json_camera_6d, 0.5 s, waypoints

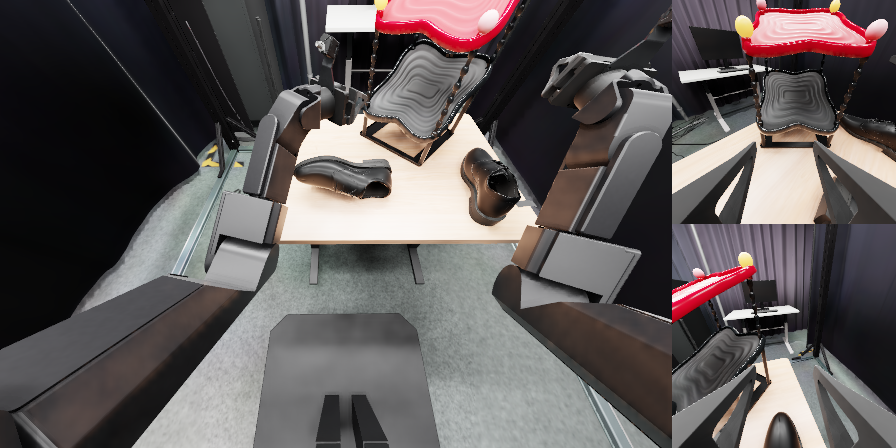R 474 -305 369, 24 -83 51, 97 23 -8, 64. L 40 -311 453, 69 -53 50, 72 58 -38, 64. Base. Camera 449, 0 -51 -86
{"right": {"position": [0.474, -0.305, 0.369], "rotation": [0.055, -0.516, -0.855, 0.970, 0.230, -0.077], "gripper": 0.064}, "left": {"position": [0.040, -0.311, 0.453], "rotation": [0.088, -0.616, -0.783, 0.722, 0.581, -0.375], "gripper": 0.064}, "base": [0.000, 0.000, 0.000]}

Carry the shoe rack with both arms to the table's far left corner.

{"right": {"position": [0.473, -0.305, 0.368], "rotation": [0.050, -0.503, -0.863, 0.971, 0.226, -0.076], "gripper": 0.065}, "left": {"position": [0.040, -0.311, 0.453], "rotation": [0.088, -0.615, -0.784, 0.723, 0.581, -0.374], "gripper": 0.065}, "base": [0.025, 0.007, 0.002]}
